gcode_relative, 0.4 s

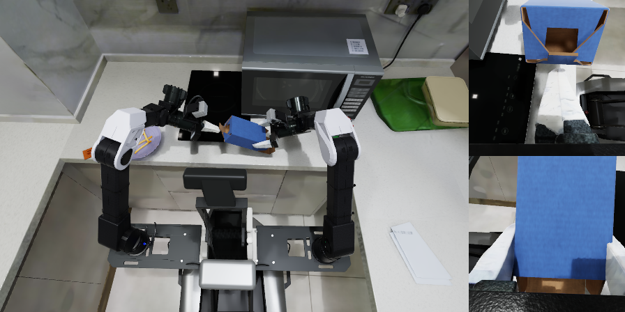R 375 -81 127, -2 94 -34, 100 3 1, 81. L 369 66 163, 4 -87 -48, -100 -4 -3, 0. Camera -147 -36 888, 49 3 -87, 4 -100 -2

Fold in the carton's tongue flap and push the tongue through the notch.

T1 G91 G1 X-0.5 Y-0.6 Z-1.5 A-0.2 B0.2 C-0.2 S68.0
T2 G91 G1 X1.1 Y-22.4 Z8.9 A0.0 B0.0 C0.1 S0.0
